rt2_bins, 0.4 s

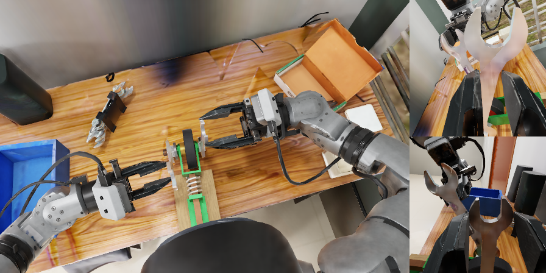R 261 -40 175, 4 100 5, 100 -5 8, 39. L 217 46 157, 8 -99 -7, -90 -4 -44, 19. Camera 87 15 698, 30 -8 -95, -27 -96 0

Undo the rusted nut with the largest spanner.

0 129 128 129 128 128 128 255 129 128 128 128 128 128 255
